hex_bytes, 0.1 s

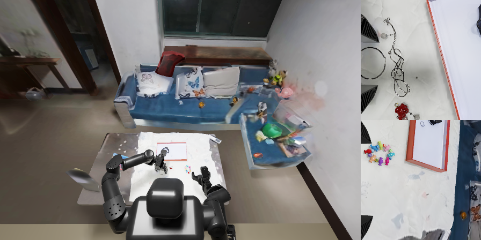R 169 1136 464, -14 62 77, 99 1 17, 94. L -146 1254 503, 1 100 0, 97 -1 -26, 63. Camera 1259, 1 74 67, 100 -2 0

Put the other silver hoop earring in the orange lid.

8008008008008008000007FE7F78018008008009F4
